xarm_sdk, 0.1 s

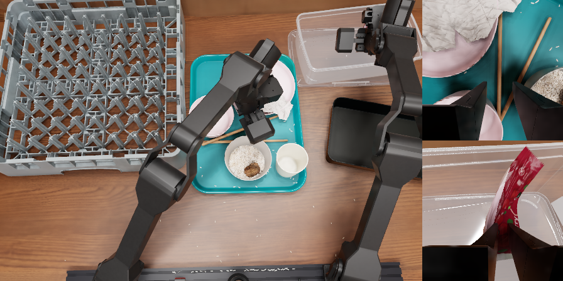R 621 -401 78, 65 -16 -74, -12 -99 11, 8. L 394 -57 84, 4 -14 -99, -93 -36 1, 28. Camera 35 31 911, 34 1 -94, -2 -100 -2
right.set_servo_cartesian([620.7, -400.9, 77.9, 171.5, -41.2, -1.1])
right.set_gripper_position(82)
left.set_servo_cartesian([393.6, -57.1, 83.6, 179.1, -8.1, -68.6])
left.set_gripper_position(272)

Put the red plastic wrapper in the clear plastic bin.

right.set_servo_cartesian([620.5, -400.9, 73.3, 171.8, -41.3, -1.5])
right.set_gripper_position(0)
left.set_gripper_position(274)
